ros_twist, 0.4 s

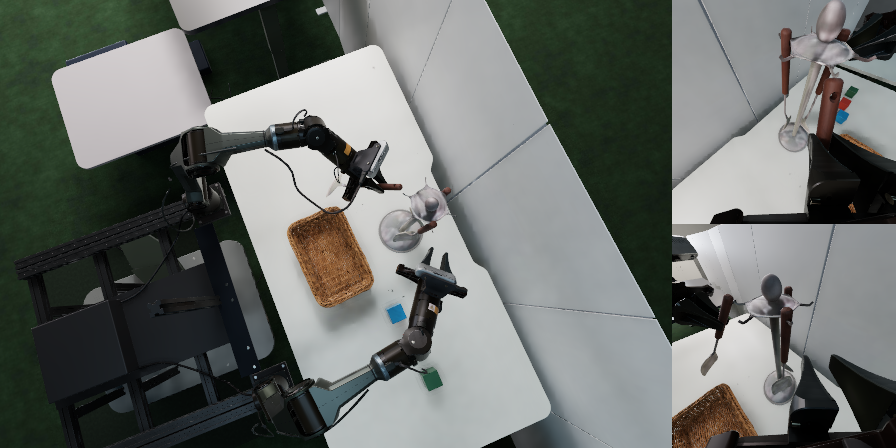R 525 -122 362, 63 67 -39, 73 -69 -1, 29. L 472 92 342, 51 -63 -59, -76 -65 4, 16. Camera 274 -96 1248, 6 15 -99, 93 -38 0

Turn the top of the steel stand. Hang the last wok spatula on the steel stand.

right_twist: {linear: {x: 0.000, y: 0.000, z: 0.000}, angular: {x: 0.00, y: 0.00, z: 0.00}}
right_gripper: {position: 0.029}
left_twist: {linear: {x: 0.000, y: 0.000, z: 0.004}, angular: {x: 0.00, y: 0.01, z: 0.00}}
left_gripper: {position: 0.000}
